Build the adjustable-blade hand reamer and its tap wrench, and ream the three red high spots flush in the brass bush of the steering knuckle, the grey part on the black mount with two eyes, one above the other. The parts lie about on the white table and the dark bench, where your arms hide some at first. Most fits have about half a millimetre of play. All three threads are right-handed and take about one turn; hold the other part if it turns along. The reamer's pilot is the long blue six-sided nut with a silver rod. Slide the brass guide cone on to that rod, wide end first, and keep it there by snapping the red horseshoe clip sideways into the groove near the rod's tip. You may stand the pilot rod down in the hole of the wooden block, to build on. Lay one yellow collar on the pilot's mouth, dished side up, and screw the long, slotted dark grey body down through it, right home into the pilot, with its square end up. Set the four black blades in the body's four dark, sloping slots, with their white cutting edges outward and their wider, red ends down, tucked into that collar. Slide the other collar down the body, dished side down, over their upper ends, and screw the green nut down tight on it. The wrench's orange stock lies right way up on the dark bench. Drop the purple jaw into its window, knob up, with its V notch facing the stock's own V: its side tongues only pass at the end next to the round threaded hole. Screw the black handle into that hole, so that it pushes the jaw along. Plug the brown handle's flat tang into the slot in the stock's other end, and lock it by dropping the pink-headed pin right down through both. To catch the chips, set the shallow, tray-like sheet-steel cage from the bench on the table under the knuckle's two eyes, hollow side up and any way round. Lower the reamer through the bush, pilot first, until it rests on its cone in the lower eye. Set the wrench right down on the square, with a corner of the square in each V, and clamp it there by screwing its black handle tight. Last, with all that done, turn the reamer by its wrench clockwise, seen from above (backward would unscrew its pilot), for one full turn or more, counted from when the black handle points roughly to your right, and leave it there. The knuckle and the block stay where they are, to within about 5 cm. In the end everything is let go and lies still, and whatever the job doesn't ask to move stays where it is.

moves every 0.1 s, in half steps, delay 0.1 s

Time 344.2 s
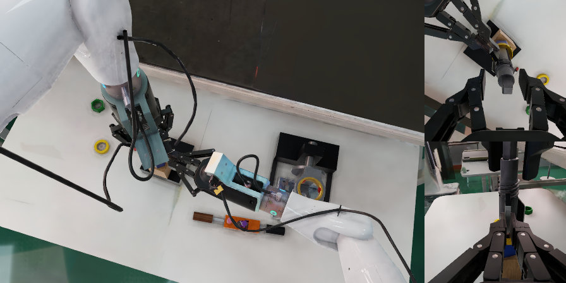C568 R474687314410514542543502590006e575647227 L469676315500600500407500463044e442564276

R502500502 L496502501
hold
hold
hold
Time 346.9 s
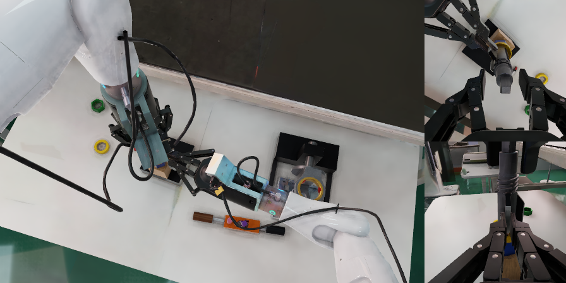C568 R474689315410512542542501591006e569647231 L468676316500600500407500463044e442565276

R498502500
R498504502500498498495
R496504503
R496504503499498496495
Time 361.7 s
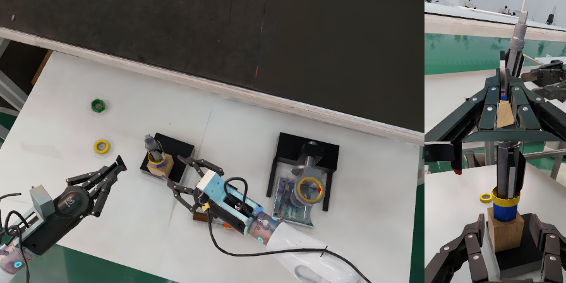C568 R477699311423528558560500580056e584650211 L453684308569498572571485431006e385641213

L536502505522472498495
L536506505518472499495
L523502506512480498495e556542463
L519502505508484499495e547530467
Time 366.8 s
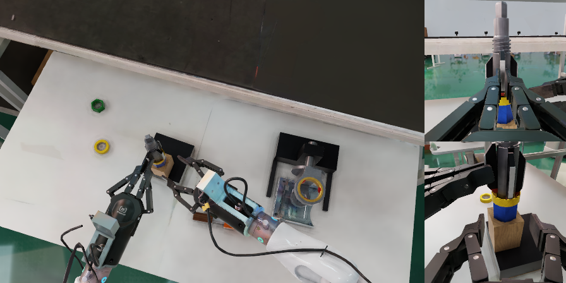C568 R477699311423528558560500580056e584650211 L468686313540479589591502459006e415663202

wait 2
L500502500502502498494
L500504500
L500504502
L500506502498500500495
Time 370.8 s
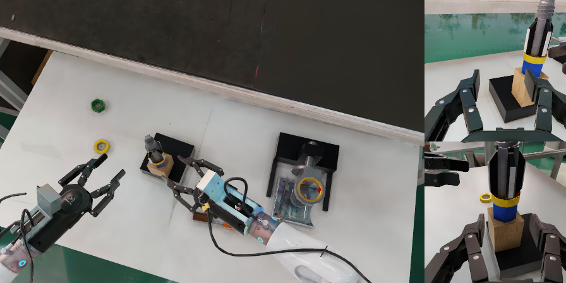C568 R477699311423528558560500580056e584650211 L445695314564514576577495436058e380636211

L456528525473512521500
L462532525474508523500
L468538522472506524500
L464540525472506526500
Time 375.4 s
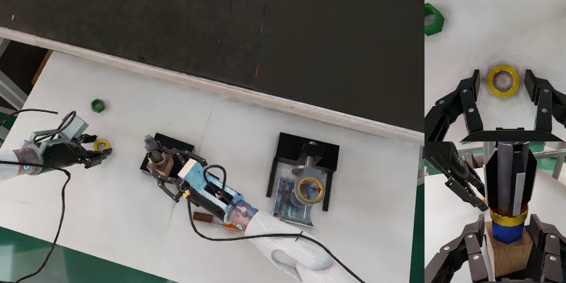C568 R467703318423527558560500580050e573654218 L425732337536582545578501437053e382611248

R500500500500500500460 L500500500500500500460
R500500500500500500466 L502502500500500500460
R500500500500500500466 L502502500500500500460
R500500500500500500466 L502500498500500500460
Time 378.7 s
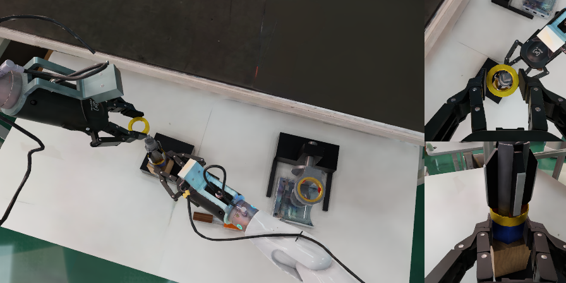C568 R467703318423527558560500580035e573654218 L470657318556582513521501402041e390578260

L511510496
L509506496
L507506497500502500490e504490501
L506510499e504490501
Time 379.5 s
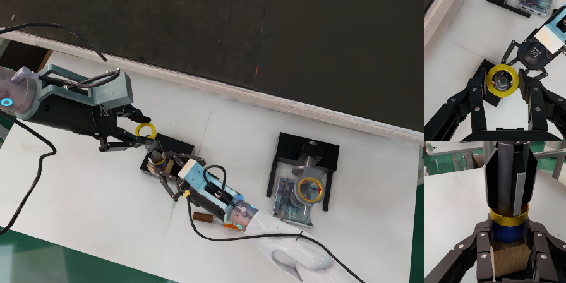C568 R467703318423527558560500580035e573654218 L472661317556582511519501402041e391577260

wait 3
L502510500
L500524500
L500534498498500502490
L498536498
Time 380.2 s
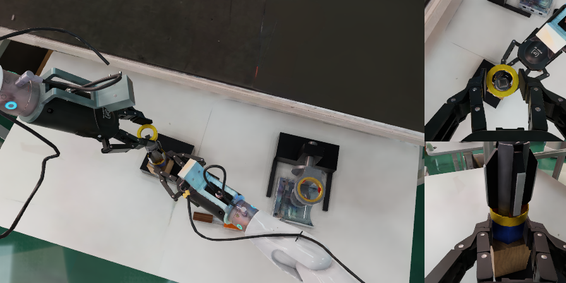C568 R467703318423527558560500580035e573654218 L472664316556582511519500402041e391579260

L500522500
L498520500
L498520500
L498522498
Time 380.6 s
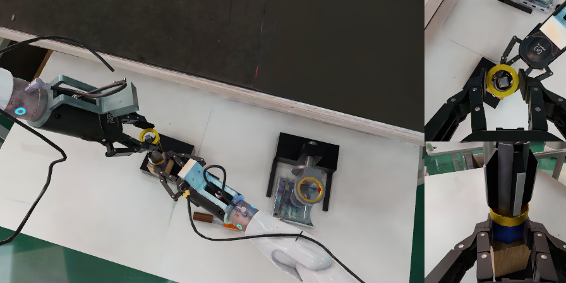C568 R467703318423527558560500580035e573654218 L473669316556582511519500402041e391581261

L498516500
L498516500
L498516500
L498516500
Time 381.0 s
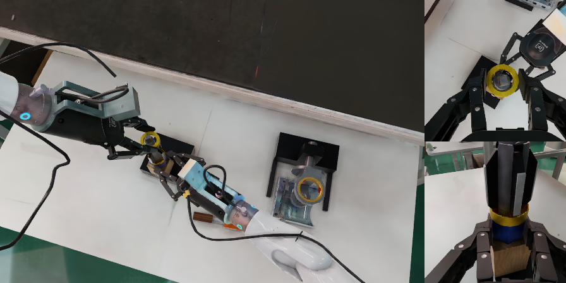C568 R467703318423527558560500580035e573654218 L473672316556582511519500402041e390582260

L498512500
L498508500
hold
hold
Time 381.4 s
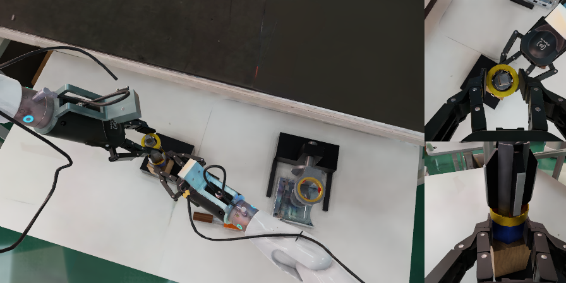C568 R467703318423527558560500580035e573654218 L472674316556582511519500402041e390583260

hold
L496504501
L494508499499500504490
L494510499
L498506500
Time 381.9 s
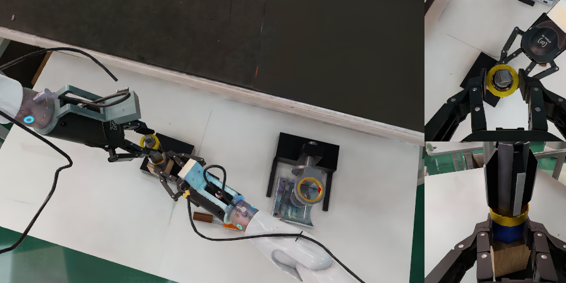C568 R467703318423527558560500580035e573654218 L472676316554583511519500402041e390583261

L496504501
L496506501
L496506501
L496504501
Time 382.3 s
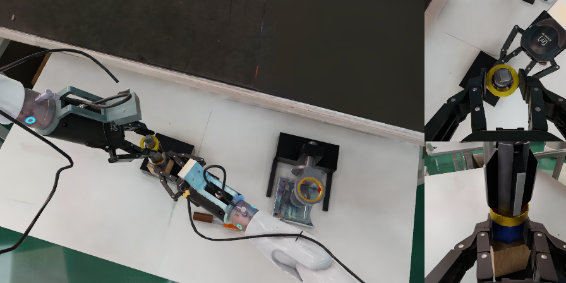C568 R467703318423527558560500580035e573654218 L471676316554584510519500402041e390584261

L496504501
L496506499
L498508500
L500508500
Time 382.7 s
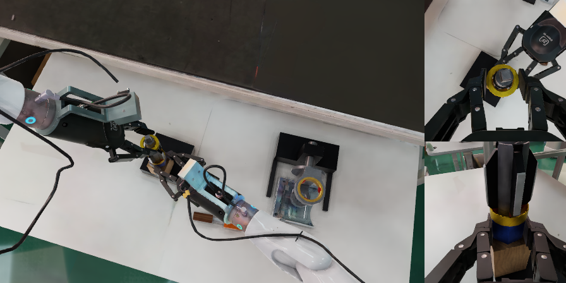C568 R467703318423527558560500580035e573654218 L471677316554583511519500402041e390584261

L500510498
L500510498
L498510500
L498508500
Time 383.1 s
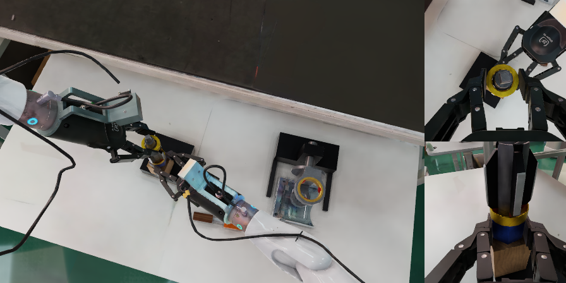C568 R467703318423527558560500580035e573654218 L472678316554583510519500402041e390584261

L496504501
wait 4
L498504500
L498506500
L498510500
L498512500
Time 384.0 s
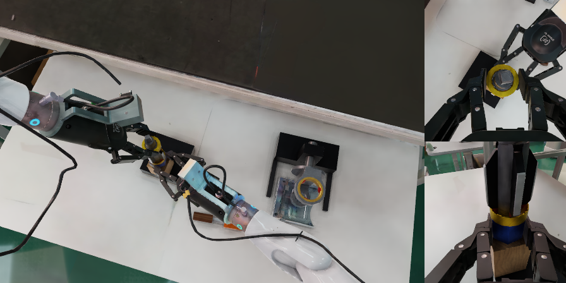C568 R467703318423527558560500580035e573654218 L472679316554583510519500402041e391585261

L498510500
L498508500
L498506500
hold
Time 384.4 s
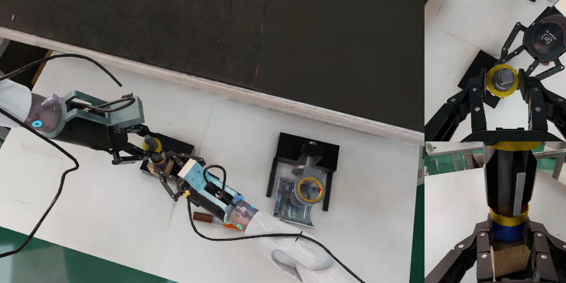C568 R467703318423527558560500580035e573654218 L472680316554583510519499402041e391586261

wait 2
L498502500
L498506500
L500508500502498500490
L500508500
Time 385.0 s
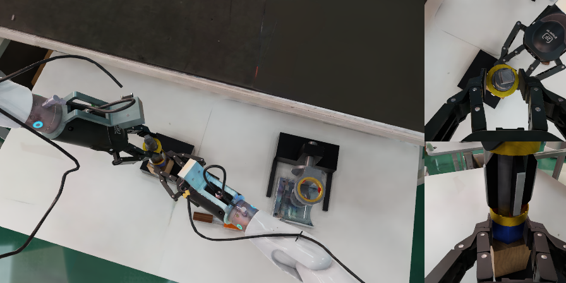C568 R467703318423527558560500580035e573654218 L472681316554583511519500402041e390586261

L500506500
L500506500
L500506500
L500506500500500498490
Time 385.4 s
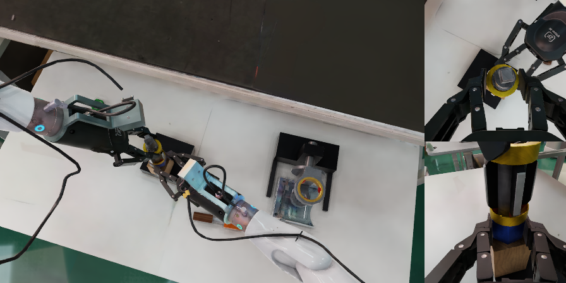C568 R467703318423527558560500580035e573654218 L472683316554583511520501402041e390587261

L500504500
hold
hold
hold
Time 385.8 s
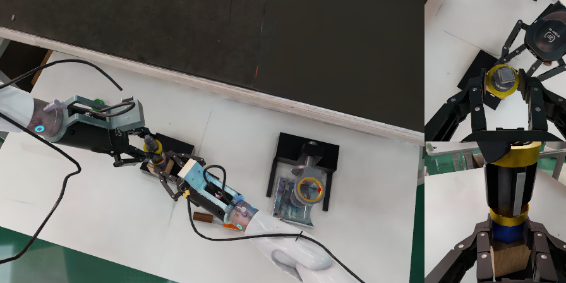C568 R467703318423527558560500580035e573654218 L472683316555583511520500402041e389587260

L500502500500500500514
L500502500500500500514
L498502500500500500512
L506494501
L506496499
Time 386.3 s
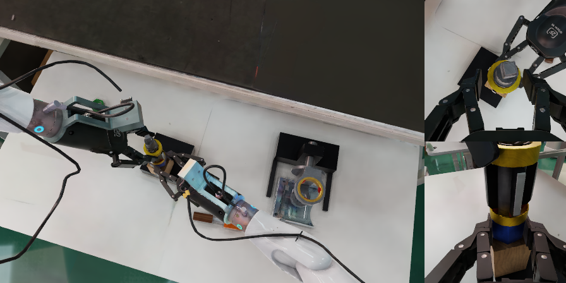C568 R467703318423527558560500580035e573654218 L471684316554583512520501402054e389587260

L506496499
L504496499
L504498499
hold
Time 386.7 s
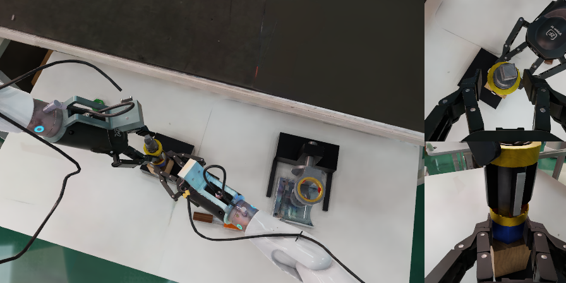C568 R467703318423527558560500580035e573654218 L471684316554583511520501402054e389587260

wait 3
L500482500
L500466500
L500452500
L498446500
L500444502
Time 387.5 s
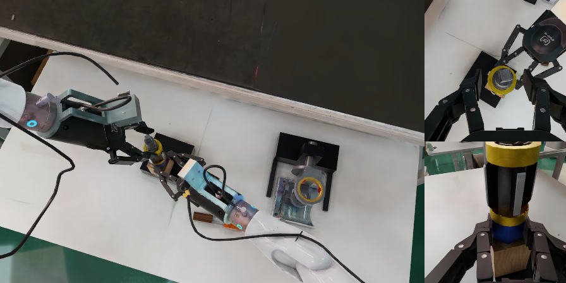C568 R467703318423527558560500580035e573654218 L472676316555583512520501402054e389584260

L500448500
L489456498498496500500
L481460495496492501500
L458480492490484502500
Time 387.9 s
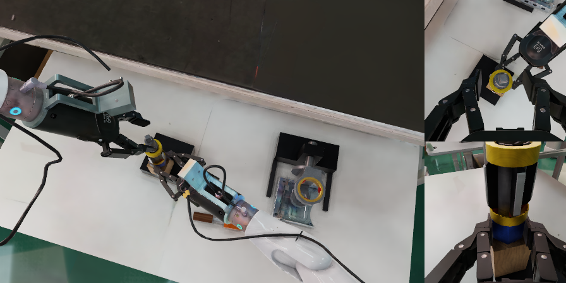C568 R467703318423527558560500580035e573654218 L471666316554583512522500402054e390579259

L437498488484476503500
L430516495483470505500
L434524506487468507500
L445538523491470506500
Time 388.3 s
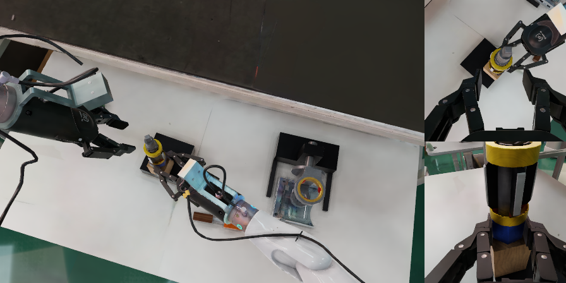C568 R467703318423527558560500580035e573654218 L460666315551585513539490408054e387578256

L456546535493472505500
L466542533495476505500
L468542535497476507500
L465548539497474507500
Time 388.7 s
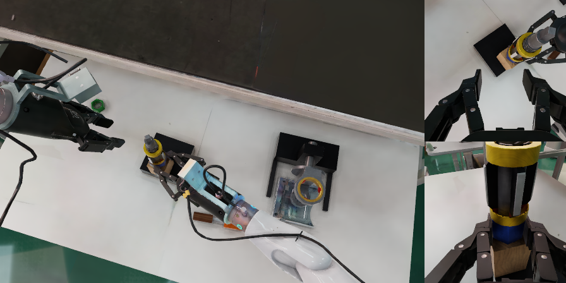C568 R467703318423527558560500580035e573654218 L451674322545588518557488419054e386579256

L469542530497480505500
L469540532499480504500
L465546539499476504500
L464548535499476506500
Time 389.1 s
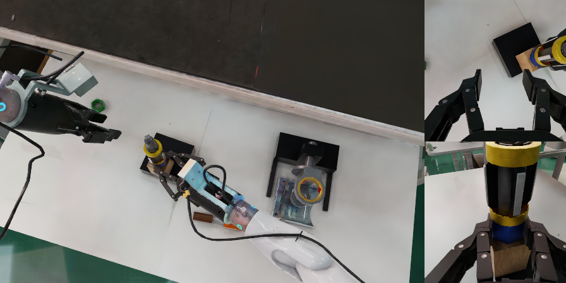C568 R467703318423527558560500580035e573654218 L445682329539589524570488430054e387581257

L464548537501474506500
L465548541501476504500
L467542533501480504500
L468542535503478504500
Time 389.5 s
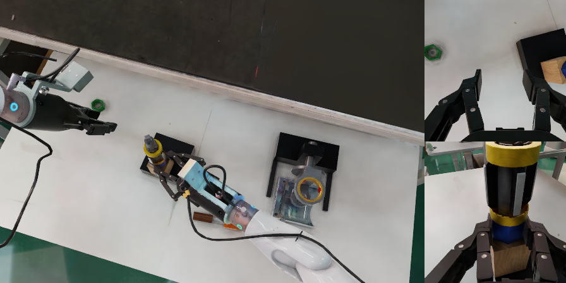C568 R467703318423527558560500580035e573654218 L439691337531590530582490444054e388584258

L466548537503476504500
L467544531503480504500
L468542535505480505500
L463546540505476505500
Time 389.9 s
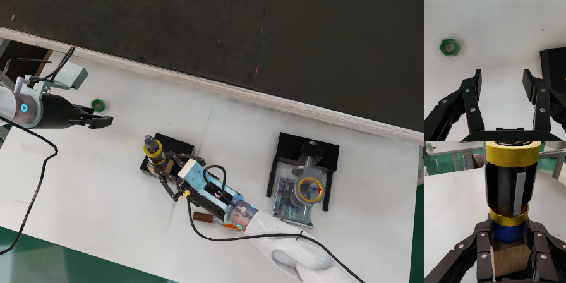C568 R467703318423527558560500580035e573654218 L432700345524590537591492459054e389587260

L466548537505480505500
L463548540509478504500
L463548542511476504500
L471540530507484505500
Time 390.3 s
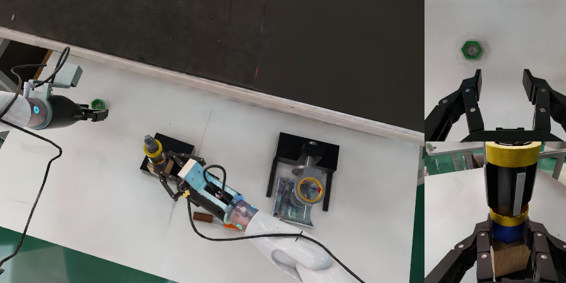C568 R467703318423527558560500580035e573654218 L425709354515588545597496476054e391591262

L479534526507488503500e510526508
L477530527509486502500e507526505
L477526521509488502500
L487520519507494503500
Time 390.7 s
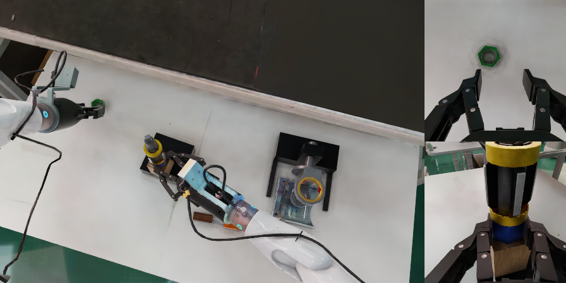C568 R467703318423527558560500580035e573654218 L420716360508586551599498488054e393595264

L488518512505496503500
L488514510505494503500
L491508506
L497508505502500502500
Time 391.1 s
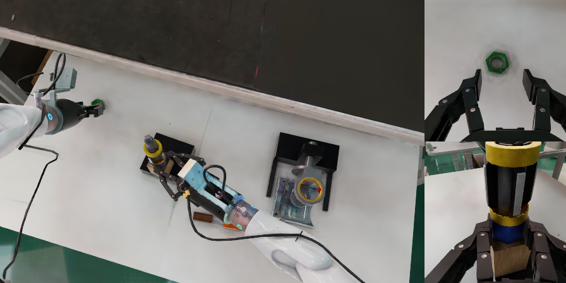C568 R467703318423527558560500580035e573654218 L417719362505584554600499493054e395597265

L493510507502498502500
L489512508503496504500
L489510508504496501500
L493508505
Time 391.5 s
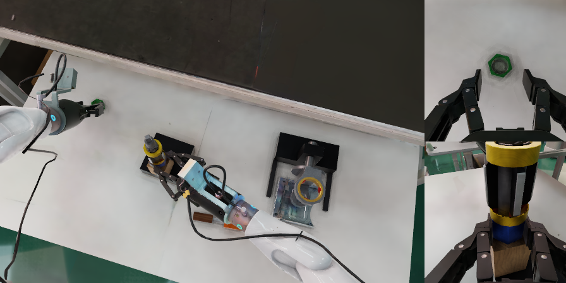C568 R467703318423527558560500580035e573654218 L416721364503583556600500496054e396599266

L496506501
hold
hold
hold
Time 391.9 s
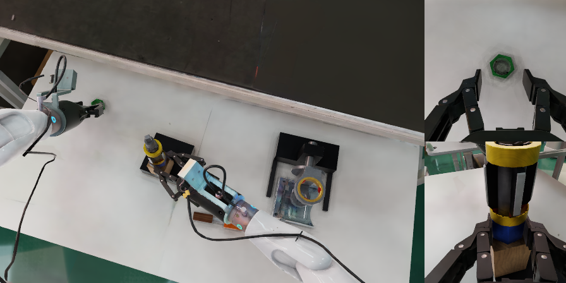C568 R467703318423527558560500580035e573654218 L416721364503582557600500496054e396600266

hold
L501512506500494502500
L502524512500490502500
L505530513500494502500
L501528514500494502500
L502522510500494500500
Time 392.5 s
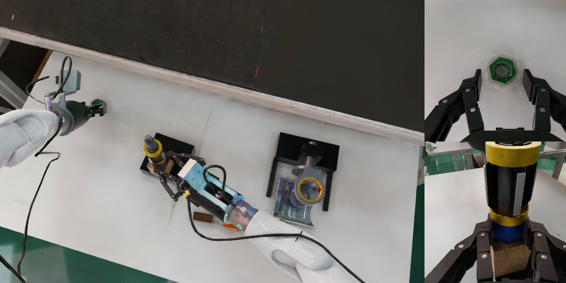C568 R467703318423527558560500580035e573654218 L416726367499582557600501501054e400604268

L504516509
L500514508
L500512508
L501512506
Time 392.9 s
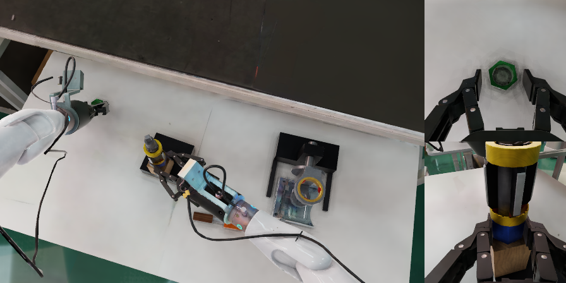C568 R467703318423527558560500580035e573654218 L416729369498582557600501503054e404607269

L501512508
L501512508
L501508506
hold
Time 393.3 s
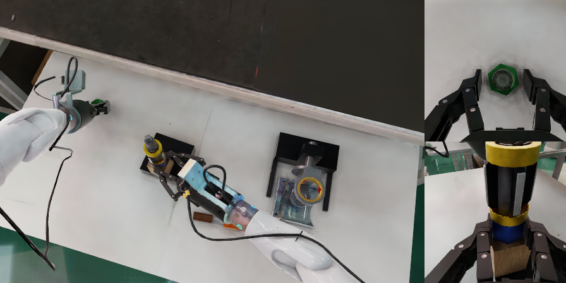C568 R467703318423527558560500580035e573654218 L416731371498582557600501503054e406609270

hold
hold
hold
L500500500500500500460
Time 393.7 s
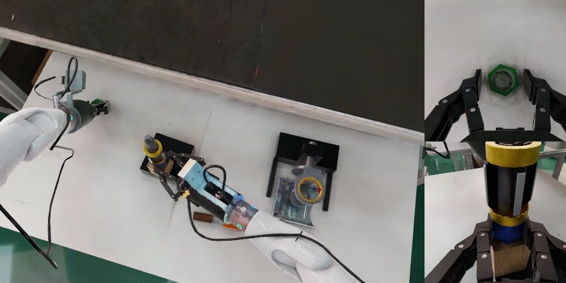C568 R467703318423527558560500580035e573654218 L416732371498582557600500503054e406610270

L500500500500500500460
L500500500500500500460
L500500500500500500463
L500500500500500500463
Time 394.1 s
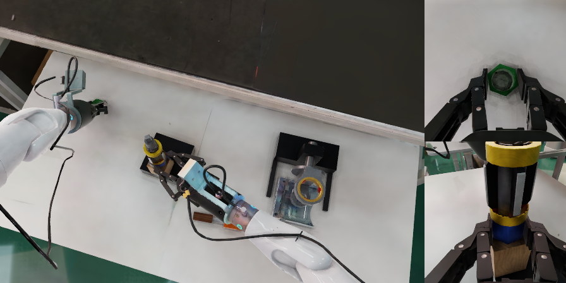C568 R467703318423527558560500580035e573654218 L416732371498582557600500503038e406609270

L500500500500500500463
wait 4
L502480498
L501462494496502501490
L501442484490510502490
L506434466483512497490
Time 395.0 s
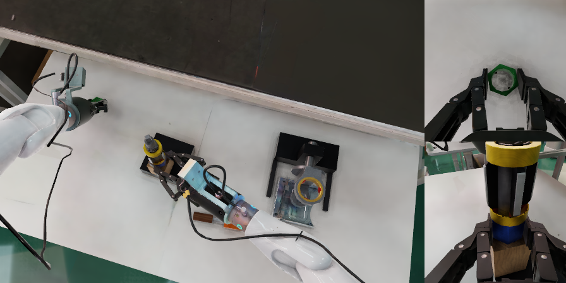C568 R467703318423527558560500580035e573654218 L417727369499583555600501500038e404605270

L515420452481518495490
L519412441478522494490
L519412439483524495490
L519416441487522494490
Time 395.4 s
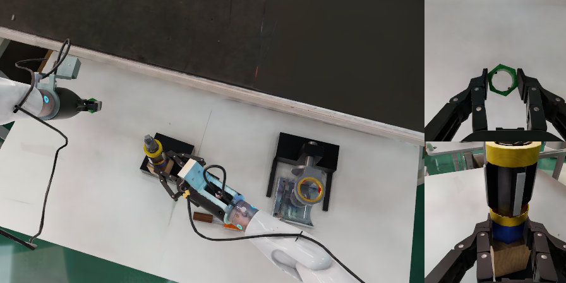C568 R467703318423527558560500580035e573654218 L421711359508590543599499483038e398593267

L521416439489528496490
L527412440491530494490
L538420442493530493490
L543428447495530495490
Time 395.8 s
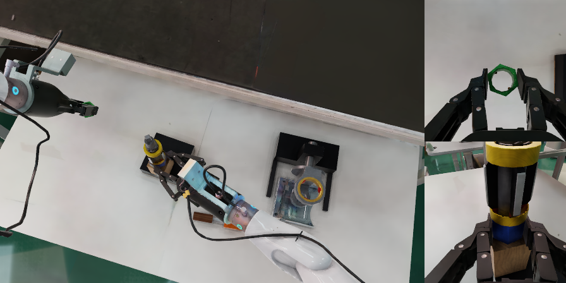C568 R467703318423527558560500580035e573654218 L426693347519592533593494463038e392584263

L551430446497534496490
L557428445499536494490
L557430445501538494490
L553430447503536495490
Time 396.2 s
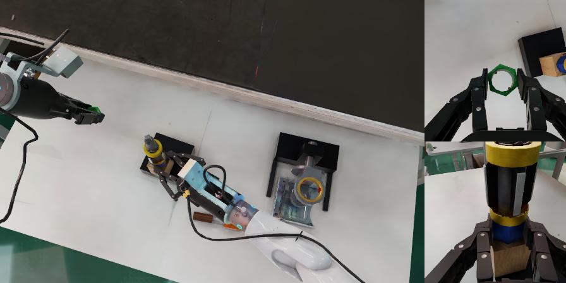C568 R467703318423527558560500580035e573654218 L437678335530592526579491440038e390579260

L552434450503534495490
L550438452505534495490
L548438450505536493490
L550434450507536493490
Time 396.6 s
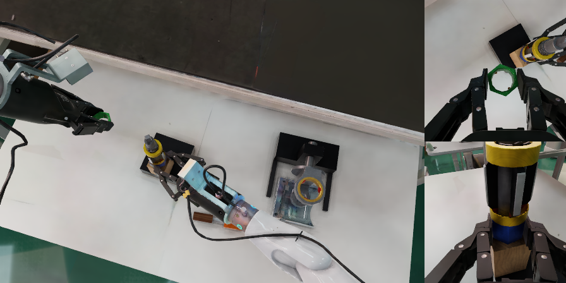C568 R467703318423527558560500580035e573654218 L448665325539590520560491421038e389575258

L549444458507532495490
L552454462509534494490
L555484477509530496490
L554506494507524497490
